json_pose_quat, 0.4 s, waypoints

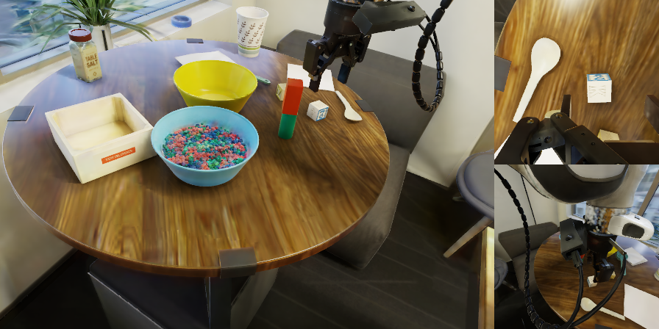R 579 -115 86, -1 -3 -100, 45 89 -3, 74. Camera 423 516 397, 34 -67 -66, -85 -52 10
{"arm": {"position": [0.579, -0.115, 0.086], "rotation": [0.001, 0.229, 0.973, -0.017], "gripper": 0.074}}

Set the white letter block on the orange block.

{"arm": {"position": [0.589, -0.120, 0.061], "rotation": [0.001, 0.216, 0.976, -0.002]}}
